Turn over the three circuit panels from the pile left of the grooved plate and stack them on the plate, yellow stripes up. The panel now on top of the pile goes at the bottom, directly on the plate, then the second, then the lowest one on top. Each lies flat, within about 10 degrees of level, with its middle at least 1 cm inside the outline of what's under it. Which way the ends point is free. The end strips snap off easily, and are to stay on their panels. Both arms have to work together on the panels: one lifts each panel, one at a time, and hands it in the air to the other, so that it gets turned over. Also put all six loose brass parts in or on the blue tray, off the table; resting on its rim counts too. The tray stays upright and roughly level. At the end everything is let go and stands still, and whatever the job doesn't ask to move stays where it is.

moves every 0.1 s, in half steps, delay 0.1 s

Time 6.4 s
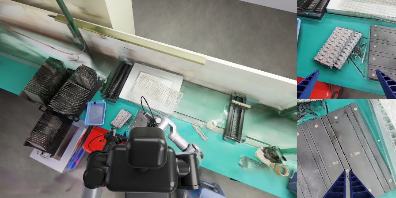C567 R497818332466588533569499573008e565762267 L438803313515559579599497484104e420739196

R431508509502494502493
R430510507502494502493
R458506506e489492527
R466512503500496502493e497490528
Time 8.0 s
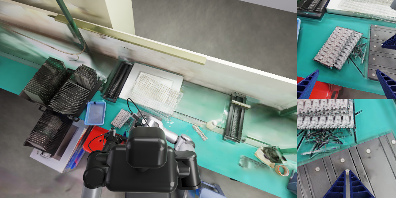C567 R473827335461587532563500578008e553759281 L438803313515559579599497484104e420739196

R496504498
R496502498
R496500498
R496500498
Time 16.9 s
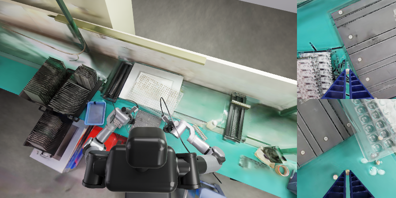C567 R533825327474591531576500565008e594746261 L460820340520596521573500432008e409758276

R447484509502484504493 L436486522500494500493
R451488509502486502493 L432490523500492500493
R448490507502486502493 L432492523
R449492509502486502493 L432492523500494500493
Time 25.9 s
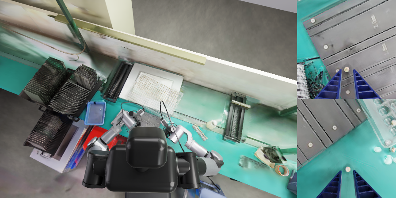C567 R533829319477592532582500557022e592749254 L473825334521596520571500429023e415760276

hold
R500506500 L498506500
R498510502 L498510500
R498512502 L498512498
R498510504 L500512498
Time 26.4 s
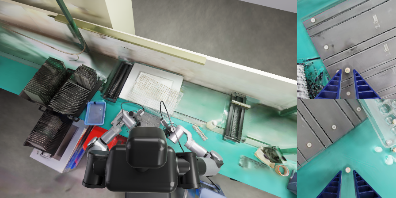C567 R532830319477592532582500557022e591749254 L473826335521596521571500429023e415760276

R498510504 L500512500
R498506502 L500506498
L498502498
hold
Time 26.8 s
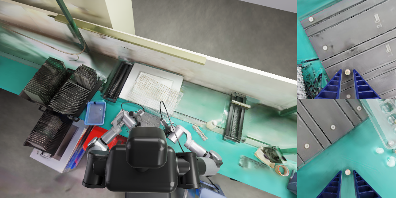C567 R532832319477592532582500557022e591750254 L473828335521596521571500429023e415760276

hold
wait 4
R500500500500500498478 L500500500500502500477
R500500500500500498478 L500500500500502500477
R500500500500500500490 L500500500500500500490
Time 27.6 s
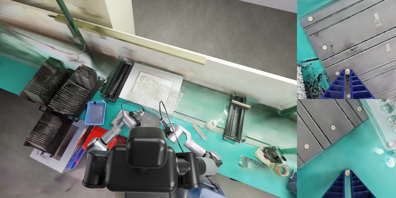C567 R532832320478592532582499558009e590750255 L473828335521596520570500429009e415760276

R500500500500502500493 L500500500500500500493
R500500500500502500493 L500500500500500500493
R502500498498500500493 L500500500500500500493
hold
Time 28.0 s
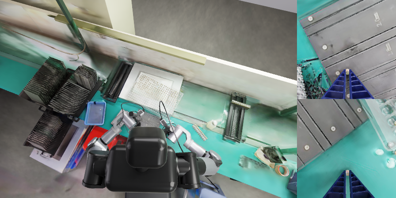C567 R532832320478592533582499557008e590750255 L472828335521596520570500429008e415760276

hold
hold
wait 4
R494488501 L488484505
R490476503502498500493 L477466508
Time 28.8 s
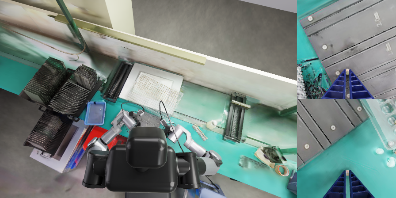C567 R532832320478592532582500557008e590750255 L472828335521596520570500429008e415760276

R475470508502492504493 L457464516500496500493
R465472509502486504493 L446470519500494500493
R459474512502484502493 L436476520502494502493
R453480509502484502493 L435480518502494500493
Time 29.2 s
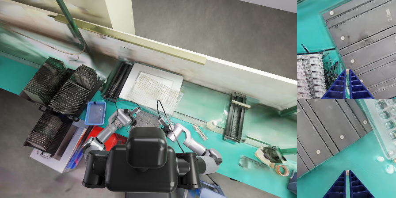C567 R528827321476592532579500562008e590750258 L465822337521596520572499430008e409758277

R451484511502486504493 L435484518500494500493
R451486509500486504493 L434486520500494500493
R453488511500484502493 L434490520500494500493
R453490513502484502493 L431494519500492500493
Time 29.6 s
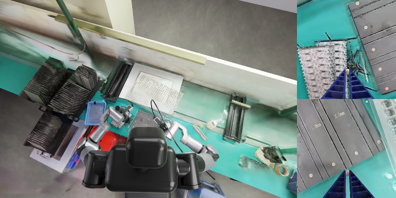C567 R518823323470591529571500571008e586751264 L450818341520596522574500433008e401754275

R453492513502486502493 L431494519500494500493
R453494509500486502493 L431494519500494502493
R451496509500486504493 L430496521500492502493
R453496511502486504493 L432498521498494500493
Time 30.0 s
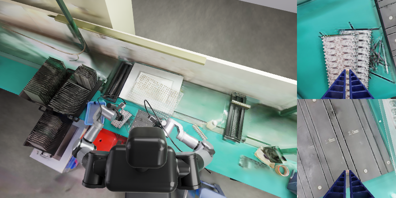C567 R508821326466590527563501578008e582753271 L436816346519595523577500436008e395751274

R451496511502484502493 L429500519498494500493
R451498511502484502493 L432500521500492500493
R453500511502486502493 L431502519500492500493
R453500511500486502493 L431504519500494500493
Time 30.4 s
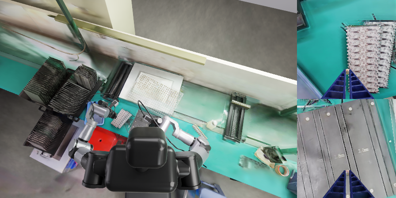C567 R500820328462589524554500584008e577754276 L424816349518596523579500439008e392748274

R451500511500486504493 L429506519500494500493
R451502513502486504493e464508518 L431508519500492500493
R451506511502484502493e462508518 L431510519500492502493
R453504511500486502493 L433512518500494500493
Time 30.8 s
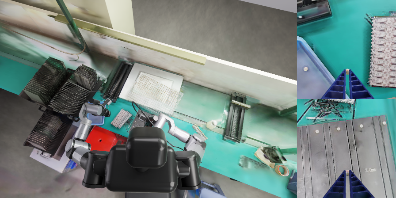C567 R489821331458588521544500590008e569755281 L409817354517596524582500443008e389744275

R453508511500486502493 L434514520500494500493
R453510511502486502493 L431518519498492500493
R473506507502492502493 L461512510
R478508504500494502493 L467516507500494500493
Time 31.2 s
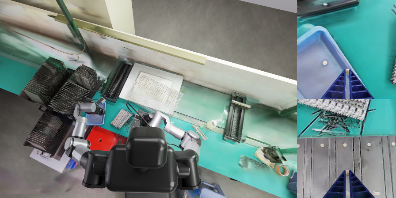C567 R480822333455587517535500594008e563755285 L396820357516596524584500446008e388742278

R474512504500492502493 L467522511
R470512505500490502493 L467522507
R482508504 L482512506500496500493
R490508503 L490516503
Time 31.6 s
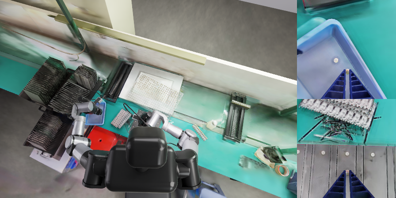C567 R476824334453587515530500595008e559754287 L390823359516596525585500447008e389742280

R490512499500498500493 L492520503
R490512499500496500493 L490520501
R492510501 L492516501
R492508501 L496514500
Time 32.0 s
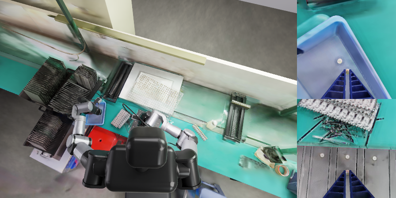C567 R474826334453587514528500596008e557754288 L388827360515595526586500449008e390742282

R492506499500498502493 L498514500
R492506499 L498512500
R494506499e501492510 L496512498498498500493
R492506499500498500493e501492512 L498512500
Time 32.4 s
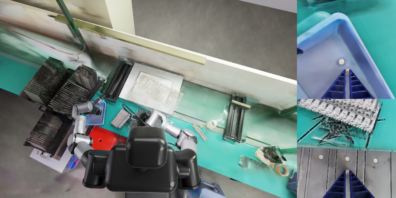C567 R473827335452587514527500596008e556754288 L387829360515596525586500449008e391742283

R498504502 L500508500
hold
R496500498
hold
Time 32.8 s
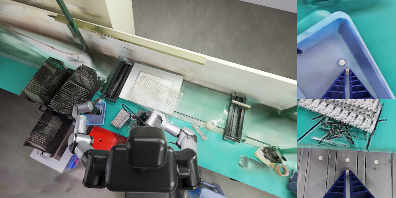C567 R473828335452587513527500596008e556753290 L387830360515596525586500449008e392742284

R496500498
hold
R498500498
hold
hold
R498500498500500500516 L500500500500500500515
R498500498500500500516 L500500500500500500515
R500500498500500500512 L500500500500500500512
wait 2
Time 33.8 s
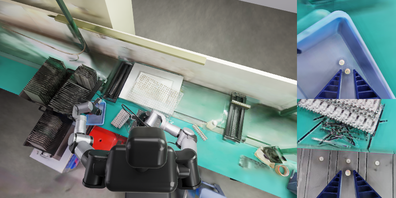C567 R472828335452587513526500596022e556753290 L387830360515596525586500449022e392742284

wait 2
R504480500 L506480497
R506458499 L514460497
R516444500500506500500 L527452493502504500500
R526440498500510500500 L545454488502508500500
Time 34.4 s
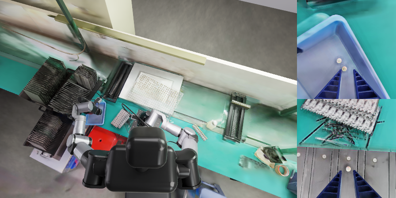C567 R474823334453587513528500596022e559752290 L389825359515596525586500449023e390742282

R539448492502508498500 L555464483500508500500
R547456491500508498500 L559470482500506500500
R555468491500508498500 L562480480500506500500
R557474489500508500500 L564484480500508500500
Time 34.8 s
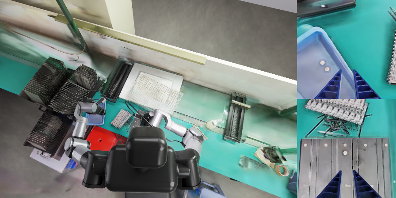C567 R483813333455588516534500594022e567751289 L400818356516596524584499446023e388743277

R561484486498508498500 L568488479500508500500
R563488488498510498500 L566488480500506500500
R563492490498510498500 L568492477500506500500
R565496488498508498500 L568494477500508500500
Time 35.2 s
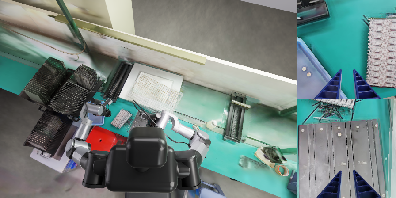C567 R494810331457589518539500592022e576749285 L412816353517596524582500443023e389745275

R565500490500508498500 L568496477500508500500
R564502492500510498500 L566496480500506500500
R564506492498510498500 L568498477500506500500
R564508494498510500500e536490458 L568500477500506500500
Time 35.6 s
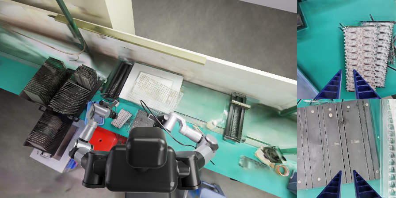C567 R508810328461590520545500589022e586746278 L426815349518596523580500440023e392748274

R566510494500510498500e534490457 L568500479500508498500
R564512494500510498500 L568502479500508498500
R564516498498508498500 L568504479
R564518498498508498500 L568504479500506500500
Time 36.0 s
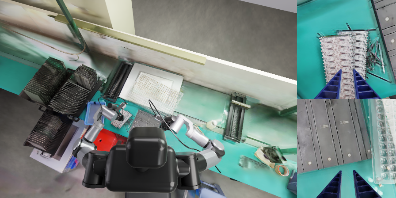C567 R523813327463590522552500585022e594742270 L441816344519596522577500436023e397752275

R564522502500510498500 L568506479500508500500
R562524502498510498500 L566508480500506500500
R561528508498510498500 L566510478500506500500
R560532514500510498500 L566512480500506500500
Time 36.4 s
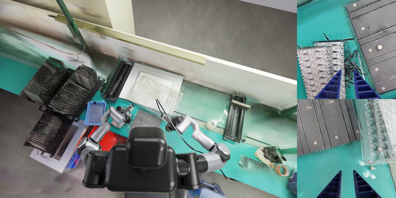C567 R536818327466591523557500582022e599739264 L455817340520596522574500433023e403755276

R537520509498506498500 L539506486
R525520514498506498500 L531510489500504500500
R522522522500506498500 L535514489
R522524522500506498500 L541514486498504498500
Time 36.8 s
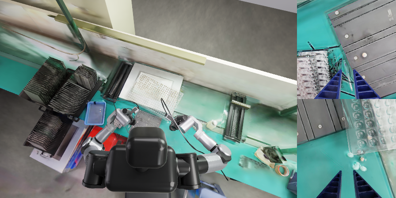C567 R544823330469592524561500579022e600738263 L464819337520596522572500431023e408757277

R513514515 L521508492
R503512514 L514510495
R496512518500502500500 L514514495
R494510519 L516514494
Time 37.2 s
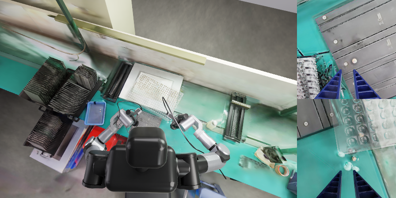C567 R547826333470592525563500578022e599739264 L468821336521596521571500430023e411759277

R497508514 L512512495500502500500
R499508510 L508510495
R499508510 L508510495
R497506512500502500500 L508510495
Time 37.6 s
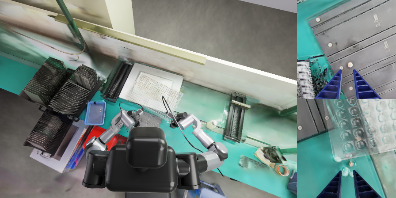C567 R546828336470592525563500577022e597741267 L471824335521595521570500429023e413759277

R497506512 L508510495
R499506510 L506508495
R501504506 L504506496
hold
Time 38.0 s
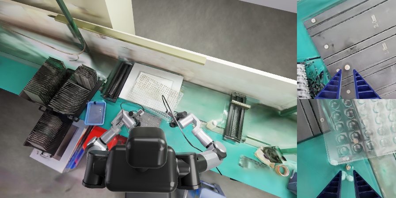C567 R546829337471592525564500577022e595742268 L473825335521595521570500429023e414760276

R496498502
R496498500
hold
hold
hold
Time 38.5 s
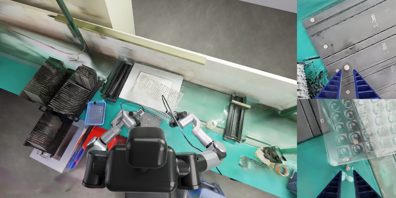C567 R546829338470592525564500577022e595742268 L473826334521596521570500429023e414760276

hold
R498504502 L500504502
R496508504 L500508504
R497510506 L502510504
R497510506 L502510504
R499508506 L502510504
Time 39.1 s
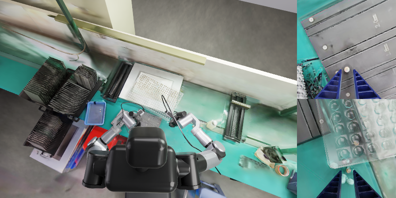C567 R545831338470592525564500577022e594743269 L473827335521596520571499429023e414760276

R498504504 L500504504
hold
hold
hold
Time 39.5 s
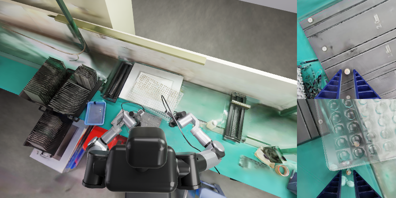C567 R545832338470592525564500577022e594743269 L473828335521596520570500429023e415760276

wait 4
R500500500500500500478 L500500500500500502477
R500500500500500500478 L500500500500500502477
R502500500500500500490 L500500500500500500490
R500500500500500500493 L500502498500500500493
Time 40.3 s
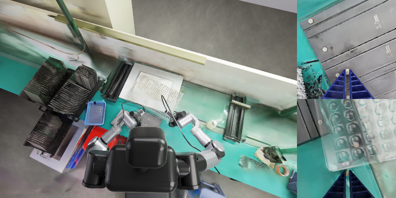C567 R545832339470592525564500577008e594743269 L473828335521596521570500429008e415760277

R500500500500500500493 L500502498500500500493
R502500500500502500493 L500500500500500500493
hold
hold
hold
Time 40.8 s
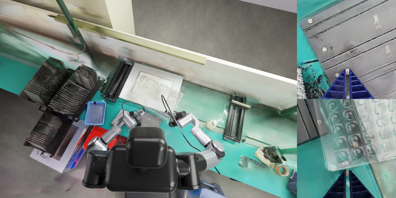C567 R545832339471592525565500576008e594743269 L473828335521596520570500429008e415760277

hold
R505486485500498502493 L486484503
R507472473 L474468504
R501460466500494502493 L457464512500496500493
R486452461500490502493 L447470515500494500493
R471454467502490502493 L437476516500494500493
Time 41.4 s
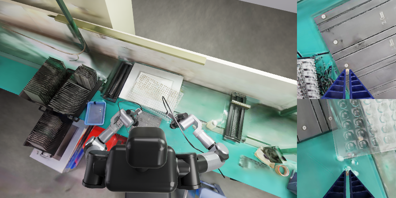C567 R545825333469592525562500578008e598740265 L467823337520596520571500430008e411758277

R457460472502490502493 L435480514500494500493
R448468481500490502493 L433484516502494500493
R442472485500490502493 L435486514502494500493
R437476492502490504493 L435490514500494500493
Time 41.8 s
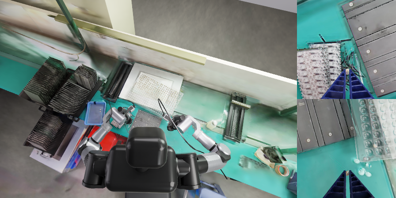C567 R536818328466591523557500582008e599739265 L453819340520596521574500433008e403755276

R435482496502490502493 L435490516500494500493
R436486498500490502493 L433492516500494500493
R434488500500490504493 L433494514500494500493
R436492502502490502493 L431496515500492500493
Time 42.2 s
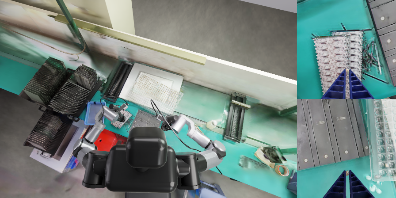C567 R523814328462590522551500586008e594743270 L440817343519596522576500436008e396752274

R436494504502490502493 L431498515500492500493
R436496504500490502493 L431500515500494500493
R436500506500490500493 L431500515500494500493
R436502508500490502493 L431502515500492500493
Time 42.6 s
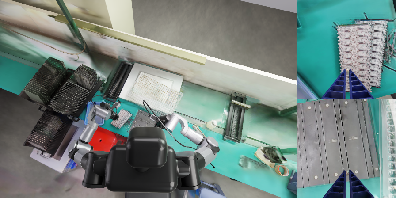C567 R509813329459589520545500589008e586747276 L426816346518596523579500439008e391748272

R436504508500492502493 L431504515500494500493
R438506508502492500493e450522521 L431506515500494500493
R438508506502490502493 L429508515500492502493
R438512508500490502493 L431510515498492502493
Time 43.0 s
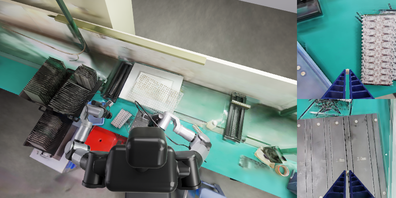C567 R496813330457588519539500592008e576751282 L412817350517595524581500442008e388745272

R441516512500490502493 L433512514500494500493
R441520512500490502493 L433514516500494500493
R443524509500492500493 L433520514500492500493
R466514505 L463510510
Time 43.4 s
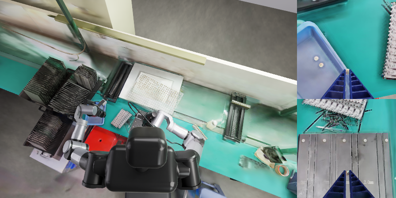C567 R483817333454587516533500594008e567753286 L399820353516596524584500445008e386743273

R476518504502494500493 L468514505
R473524509502494500493 L467522507500496500493
R468524505500494500493 L465522507498494500493
R484514504 L482512506
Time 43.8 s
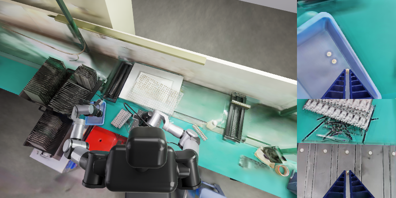C567 R476821334453587515529500596008e561754288 L391823354515596525585500448008e387742275

R492516501 L490514505
R492520501500498500493 L492520501
R494518501 L492520499
R496516500500498500493 L494516501500498500493
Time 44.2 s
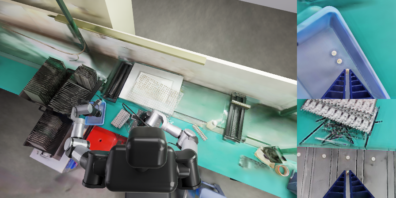C567 R474824334452587514528500596008e558754288 L388826355515596525586500448008e388742277

R496512500 L498514502
R496512500 L496512502
R496512500 L496510500
R496510498500498500493 L496510500
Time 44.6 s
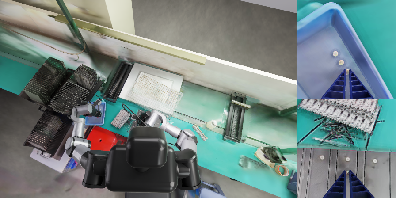C567 R473826335452587514527500596008e557754288 L387829355515596525586500449008e389743278

R496510500e501494510 L496512500
R498506500e503492510 L498508500
hold
hold
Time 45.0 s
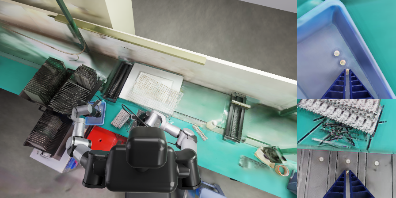C567 R472828335452587514527499596008e556754289 L386830355515596525586500449008e390743279

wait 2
R500500498500498500516 L500500500500498500516
R500500500500498500516 L500500500500498500516
R500500500500500500512 L500500500500500500512
hold
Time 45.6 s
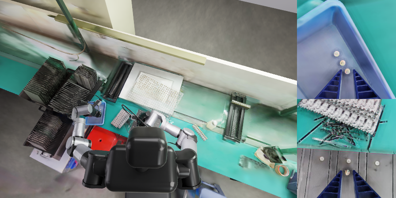C567 R472828335452587513526500597021e557754289 L387830356515596525586500450022e389743279

hold
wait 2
R504480500 L506480497
R506460499500502502500 L514460497
R518446500502504504500 L528452495502504500500
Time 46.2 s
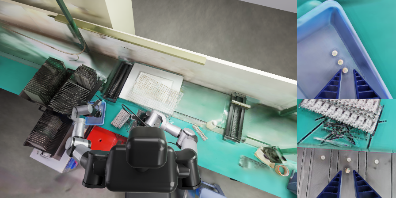C567 R473825334452587514527500596022e558753289 L388828355515596524586499450023e389743278

R530442497503506506500 L543456490502508500500
R541450492503506506500 L555464487500508500500
R549458491503506506500 L559470486500506502500
R557470491502508504500 L563478484500506502500
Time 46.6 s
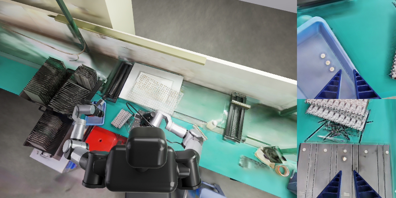C567 R480815334450585517531499595022e567752287 L397820353516596524585499447023e386743274

R559476490502508504500 L565482484500508500500
R563484490501506506500 L567486484500508500500
R564486492501506506500 L565490484502506500500
R566492494502508504500 L567492482500508500500
